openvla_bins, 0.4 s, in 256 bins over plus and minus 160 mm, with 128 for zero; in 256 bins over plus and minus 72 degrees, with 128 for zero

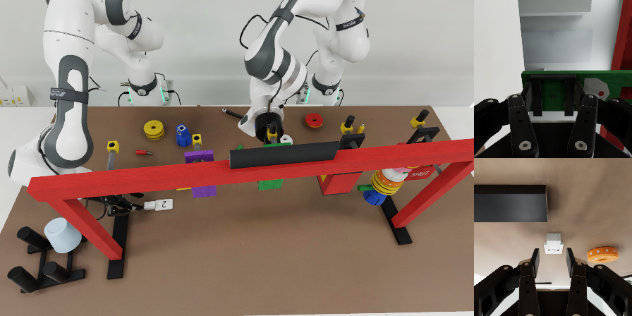R -308 137 920, 65 37 66, -12 -81 58, 41. L 90 32 706, 3 82 -57, 0 -57 -82, 52. Camera 876, 2 -58 -81

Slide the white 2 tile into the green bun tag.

128 128 129 128 128 128 122 128 128 128 128 128 128 32
